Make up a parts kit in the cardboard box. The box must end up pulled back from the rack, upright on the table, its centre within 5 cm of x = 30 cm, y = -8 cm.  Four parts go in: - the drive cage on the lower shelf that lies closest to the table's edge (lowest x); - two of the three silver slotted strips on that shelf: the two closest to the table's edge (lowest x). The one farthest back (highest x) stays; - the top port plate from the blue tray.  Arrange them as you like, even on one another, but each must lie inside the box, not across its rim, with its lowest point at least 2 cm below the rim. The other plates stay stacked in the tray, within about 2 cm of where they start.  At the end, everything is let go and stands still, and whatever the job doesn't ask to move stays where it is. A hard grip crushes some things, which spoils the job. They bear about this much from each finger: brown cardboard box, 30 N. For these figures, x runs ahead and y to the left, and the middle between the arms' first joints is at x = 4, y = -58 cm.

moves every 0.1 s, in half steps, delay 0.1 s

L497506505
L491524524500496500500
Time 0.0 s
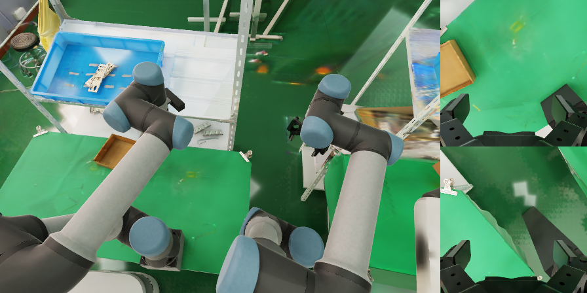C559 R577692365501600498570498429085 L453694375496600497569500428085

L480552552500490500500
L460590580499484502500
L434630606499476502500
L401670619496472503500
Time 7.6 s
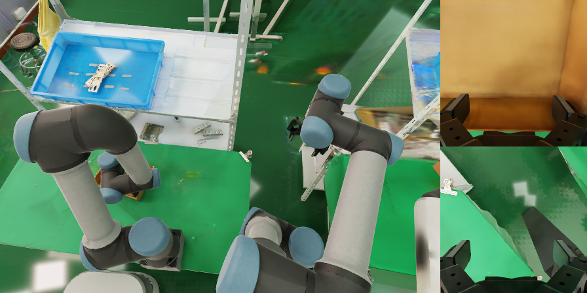C559 R577692365501600498570498429085 L395794359498600492594499467085

L504498451
L502498459
L503498457
L503498457
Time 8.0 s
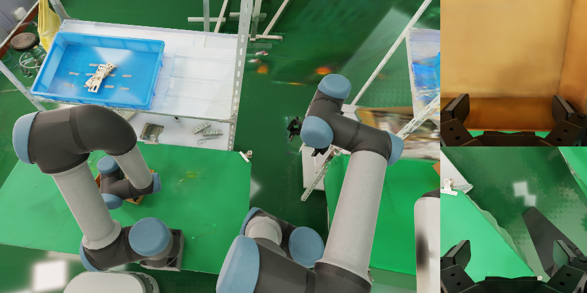C559 R577692365501600498570498429085 L396794354498600492594499467085

L504498453
L505500452
L505500458
L501492465
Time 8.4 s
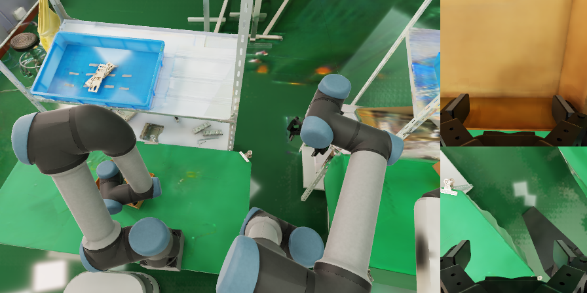C559 R577692365501600498570498429085 L397794349498600492594500467085

L500486471
L498476486
L496468498
L497464507
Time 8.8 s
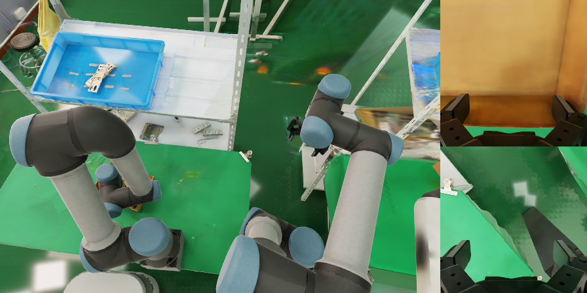C559 R577692365501600498570498429085 L397792346498600492594500467085

L495460511
L496456514
L496454514
L496452514
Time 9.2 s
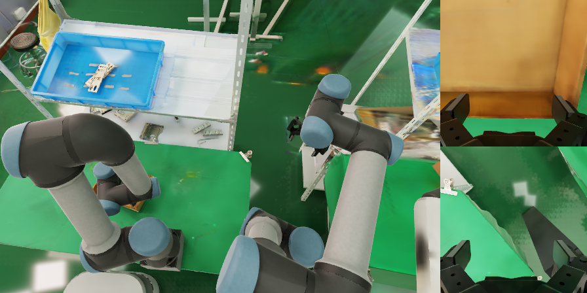C559 R577692365501600498570498429085 L397788347498600492594499467085

L496452514
L497452512
L496464509
L497474505
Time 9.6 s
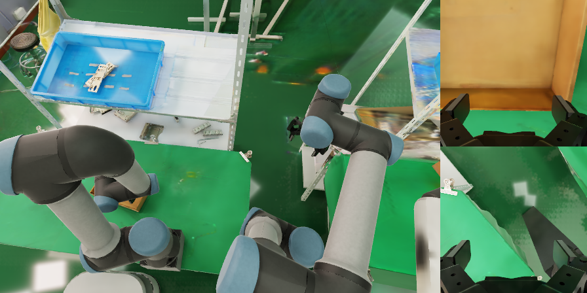C559 R577692365501600498570498429085 L396782348498600492594499467085

L498484504
L498492504
L499496502
hold
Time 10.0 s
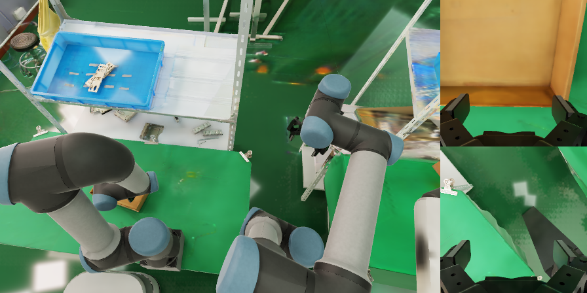C559 R577692365501600498570498429085 L396780349498600492594499467085

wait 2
L498486519506498501500
L495450566521490497500
L492388629543482494500
L488304689568472488500
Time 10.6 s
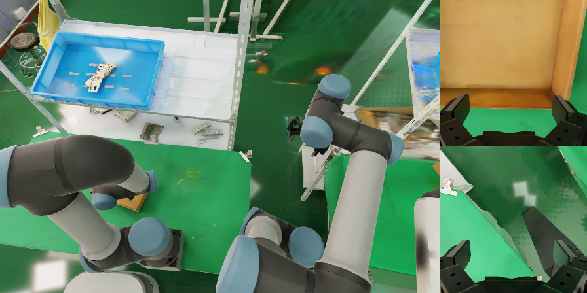C559 R577692365501600498570498429085 L396778352498600495595500468085

L489324663561476489500
L487248680576472485500
L492300629556480489500
L495226633571478485500
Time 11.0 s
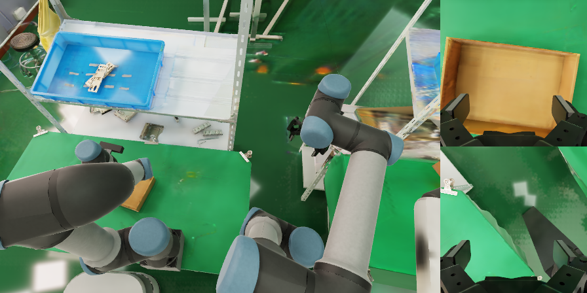C559 R577692365501600498570498429085 L394759371501598518597503477085

L497284594554484488500
L503214588567484485500
L505278560552488489500
L512230545559488488500
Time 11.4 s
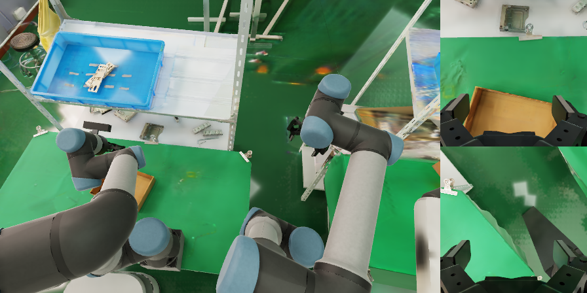C559 R577692365501600498570498429085 L394727387504589546599502487085

L511294528545492490500
L515278514546492491500
L516312503537496491500
L512362497528496493500
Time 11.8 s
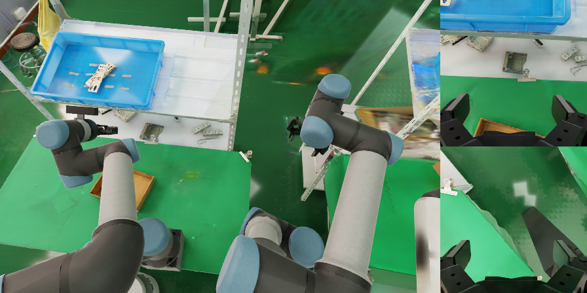C559 R577692365501600498570498429085 L395699391505577564600501491085

L509410495518498495500
L506452496510500498500
L503476499
L500490500
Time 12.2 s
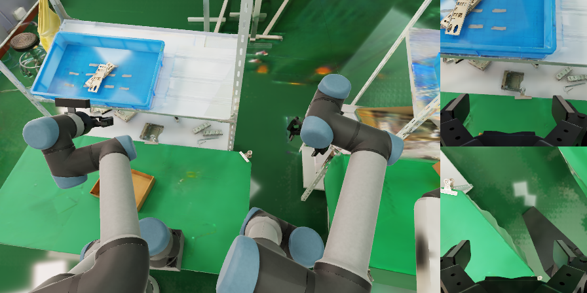C559 R577692365501600498570498429085 L396685391506571571600499492085

hold
hold
hold
hold
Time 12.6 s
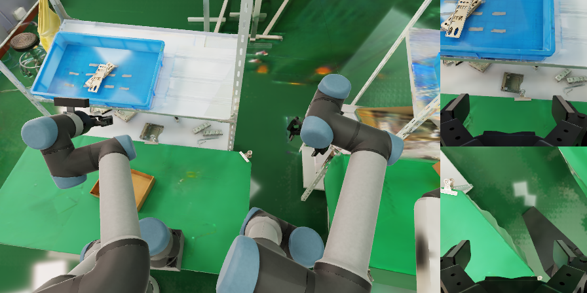C559 R577692365501600498570498429085 L396684391506570571600499492085

hold
L497502505
L492496521496500500500
L481490544493500501500
L467484573488500501500
L453482604481502502500
L440484635477502502500
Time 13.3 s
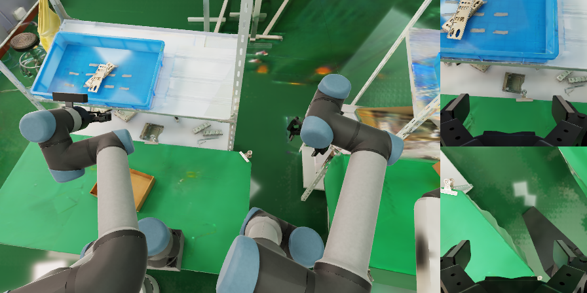C559 R577692365501600498570498429085 L394683395506572569600499492085

L429490663471504504500
L420500686469504505500
L414516705466506506500
L412534717462508506500
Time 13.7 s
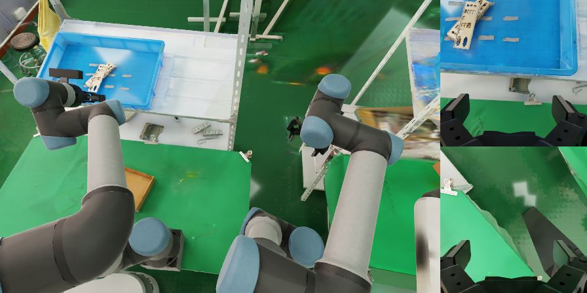C559 R577692365501600498570498429085 L386681413506579561600500491085

L410556725462508506500
L410578725460510505500
L415600721460510505500
L420620710460510505500
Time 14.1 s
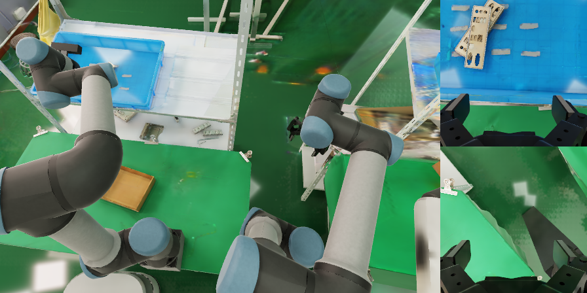C559 R577692365501600498570498429085 L374686440505588548599500488085

L428634694460512505500
L437644674463512504500
L446646651465512503500
L456640630470510503500
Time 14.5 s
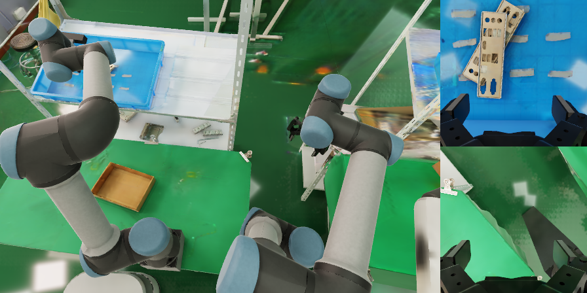C559 R577692365501600498570498429085 L364701464505594533599500484085

L465628605474510503500
L475608581479508503500
L484582557483506503500
L492556536488504501500
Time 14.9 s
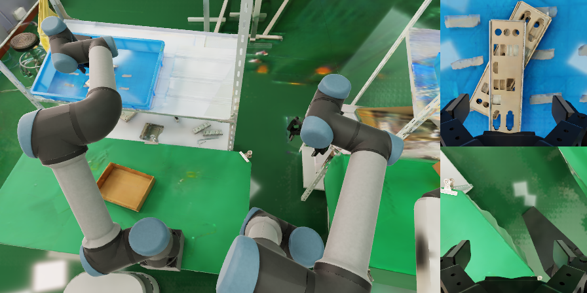C559 R577692365501600498570498429085 L359716477505597522598499480085

L499534521493502501500
L504520511
L506510507
L505506503
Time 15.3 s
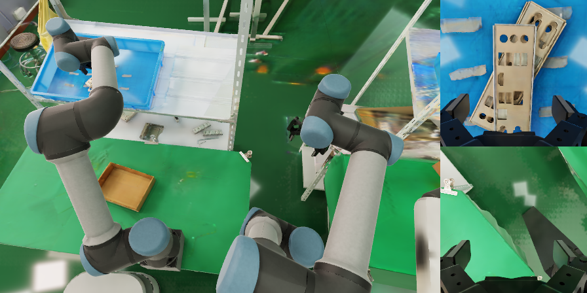C559 R577692365501600498570498429085 L358721480505598519598499479085

L505504503
L505504503
L504504502
hold
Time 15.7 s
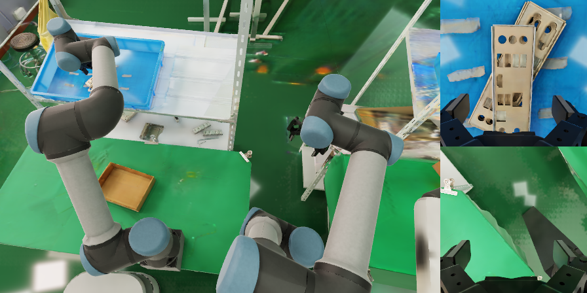C559 R577692365501600498570498429085 L358721481505598518598499479085

hold
hold
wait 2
L500502500500500500488
L500504500500500500488
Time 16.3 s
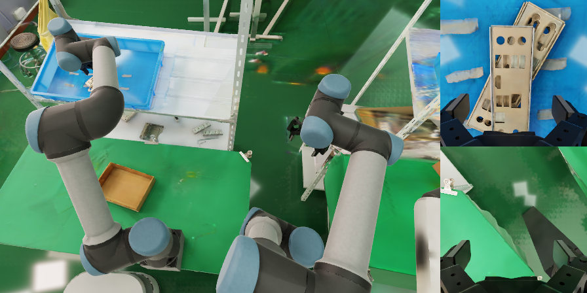C559 R577692365501600498570498429085 L359722481505598518598499479085

L498504499500500500488
L498506499
L499508497
L499508497
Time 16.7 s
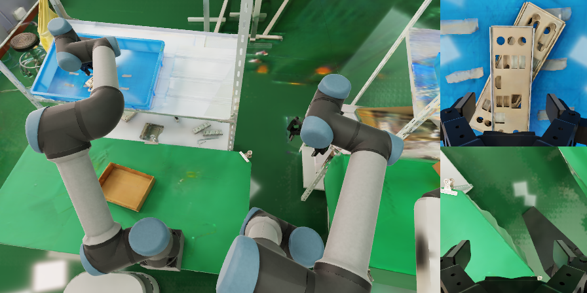C559 R577692365501600498570498429085 L359722481505598518598499479073

L499510497501500498487
L499510497503500499487
L499510497503500499487
L498510499
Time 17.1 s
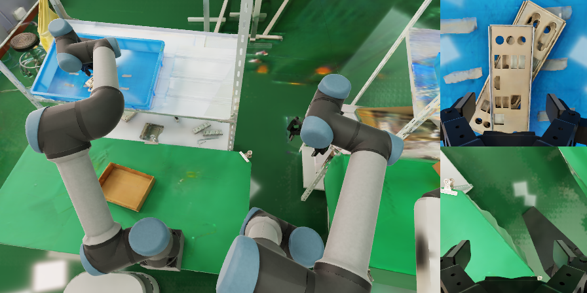C559 R577692365501600498570498429085 L359723481505598518598499479067

L496508498
L496504498
L497502496
L497500496
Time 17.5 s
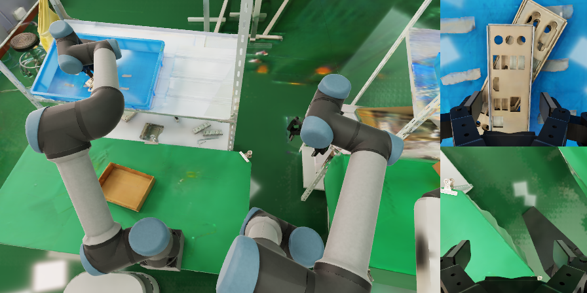C559 R577692365501600498570498429085 L359724481505598519598499479060

L497500496
L497498496
L496498498
L496496498
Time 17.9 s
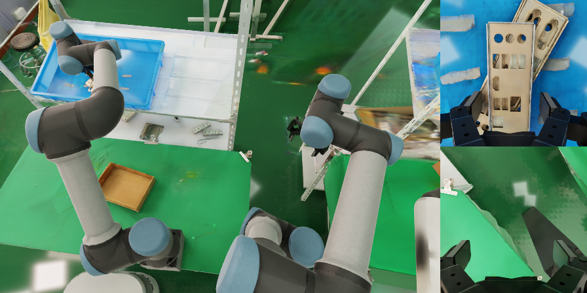C559 R577692365501600498570498429085 L359725481505598519598499479060

L498496499
L500496500
hold
hold
hold
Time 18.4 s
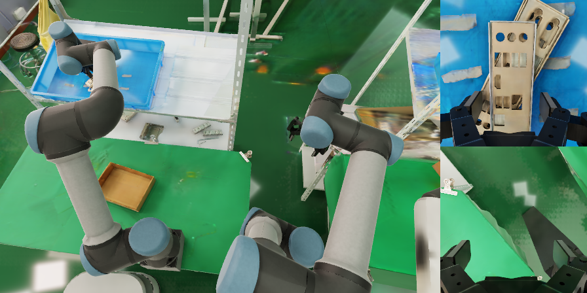C559 R577692365501600498570498429085 L358724481505598519598499479060

hold
hold
L500500500500500500474
L500500500500500500474
L500500500500500500474
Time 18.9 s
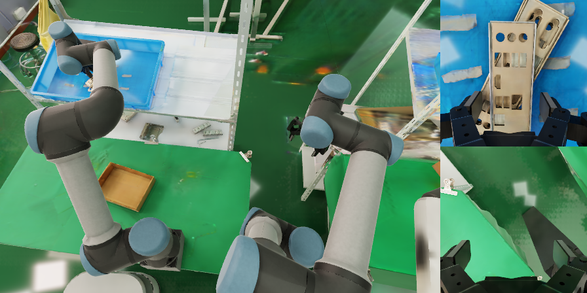C559 R577692365501600498570498429085 L358724481505598519598499479060

hold
L500500500500500500488
L500500500500500500491
L500500500500500500491
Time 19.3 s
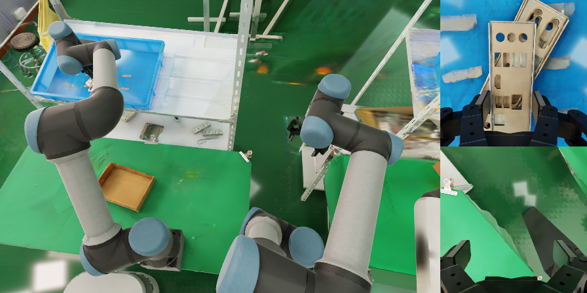C559 R577692365501600498570498429085 L358724481505598519598499479043

L500500500500500500491
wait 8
L500488500
L500476500
L501474498
L501466498
L500460500
L500456500
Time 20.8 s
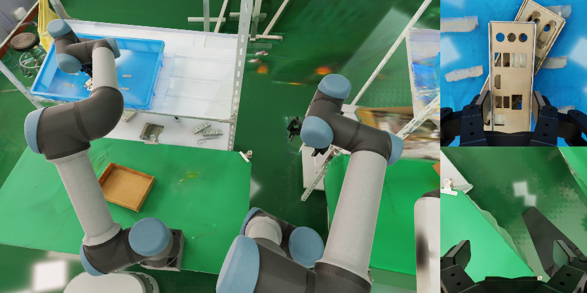C559 R577692365501600498570498429085 L359722480505598519598499479043

L498452499
L498450499
L498450499
L498462499
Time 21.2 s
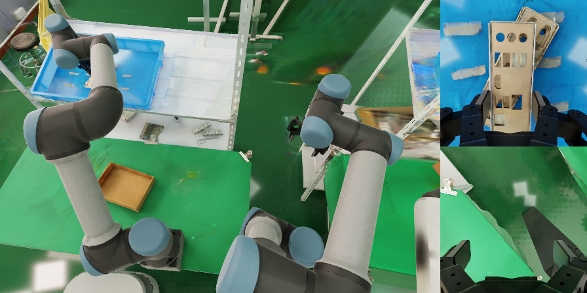C559 R577692365501600498570498429085 L359717480505598519598499479043

L498472499
L498482499
L498490499
L498492499
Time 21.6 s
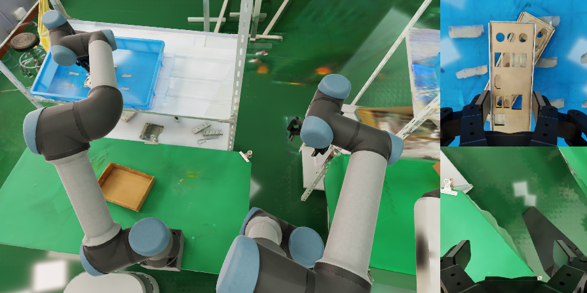C559 R577692365501600498570498429085 L359713480505598519598499479043

L498496499
L498498499
L500498500
L500500500
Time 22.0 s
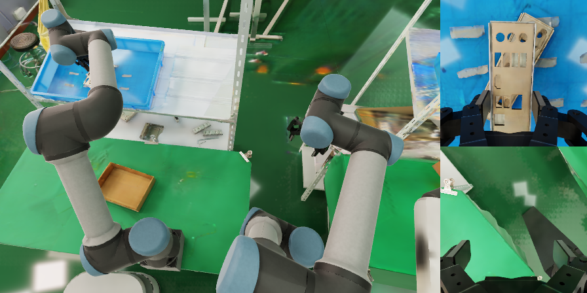C559 R577692365501600498570498429085 L359712480505598519598499479043

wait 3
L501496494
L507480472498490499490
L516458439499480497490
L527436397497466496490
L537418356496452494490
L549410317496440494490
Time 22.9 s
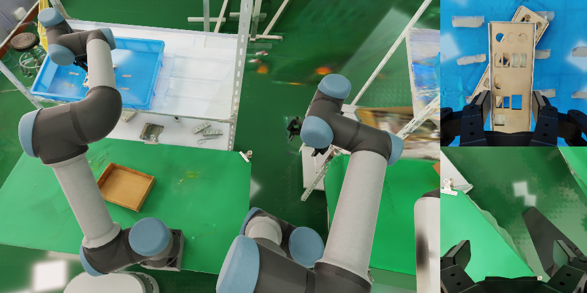C559 R577692365501600498570498429085 L360707474505598519599498486043

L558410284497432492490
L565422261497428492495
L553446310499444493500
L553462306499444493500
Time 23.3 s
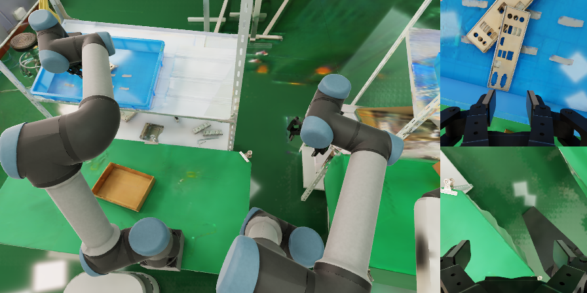C559 R577692365501600498570498429085 L367696450503598519599495512033

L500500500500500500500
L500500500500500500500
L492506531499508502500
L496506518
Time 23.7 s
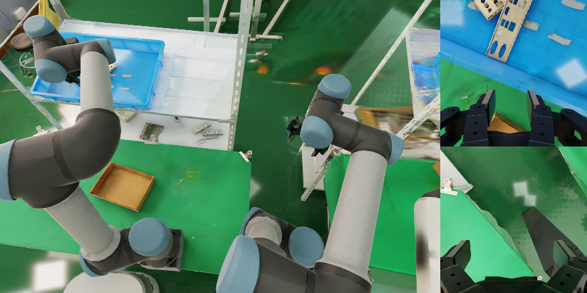C559 R577692365501600498570498429085 L369693440502598520597494523034

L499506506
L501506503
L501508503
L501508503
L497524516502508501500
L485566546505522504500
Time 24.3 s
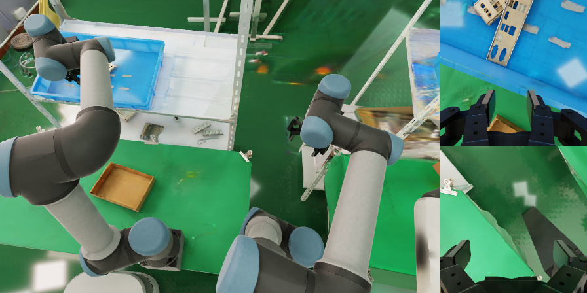C559 R577692365501600498570498429085 L369693441502598519597494522034

L472620582508542511500
L461670610512558517500
L457694614513564519500
L463676597512558517500
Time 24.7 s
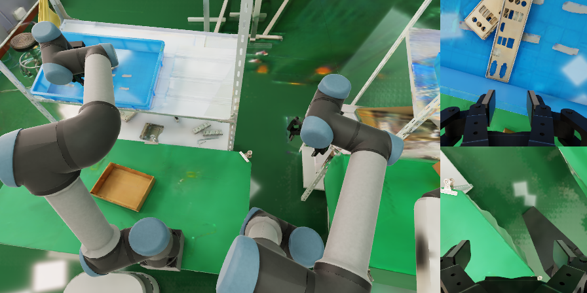C559 R577692365501600498570498429085 L366705450501598522600497507034

L474628565507542512500
L483582536506526507500
L490546517503512504500
L495524506
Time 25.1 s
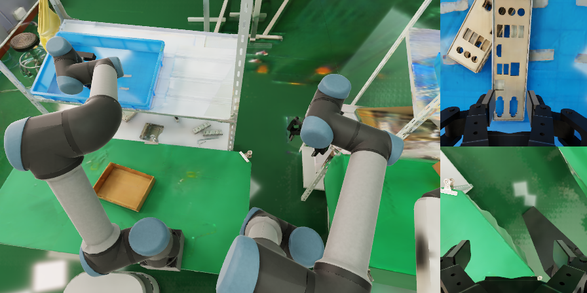C559 R577692365501600498570498429085 L363721459500597526599503487034

L497512501
L498508499
L499504497
L499502497
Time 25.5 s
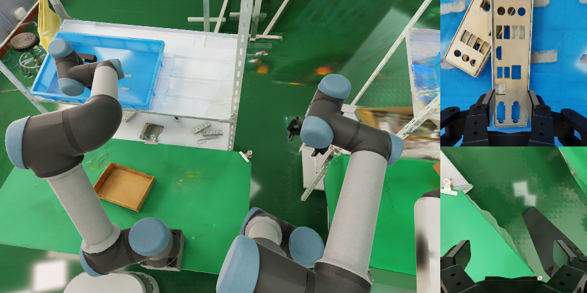C559 R577692365501600498570498429085 L362723460500596526599504486034

hold
hold
hold
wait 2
L499510502499500502532
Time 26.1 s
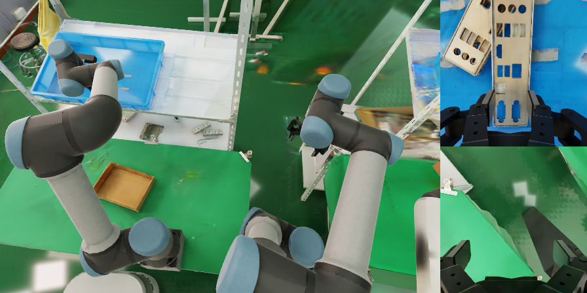C559 R577692365501600498570498429085 L362724460500597526599504486034

L499522506501500503532
L499524506501500503532
L500534509501502503532
L502538510499502502518
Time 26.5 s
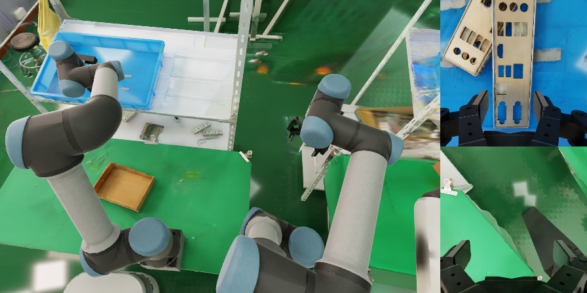C559 R577692365501600498570498429085 L362725460499596526599504486055

L502532510
L503522508500502500460
L504514506500500500460
L505508504500500500460
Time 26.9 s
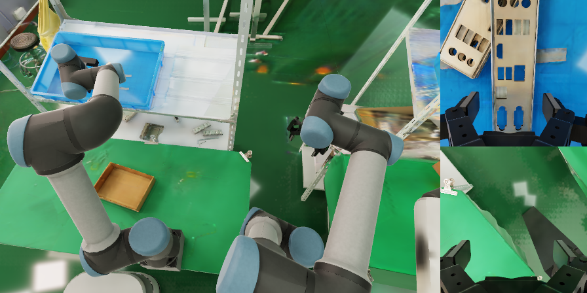C559 R577692365501600498570498429085 L361729461499596526599505486065

L503504504
L504504502500500500460
L504502502500502500462
L503498499500502500474
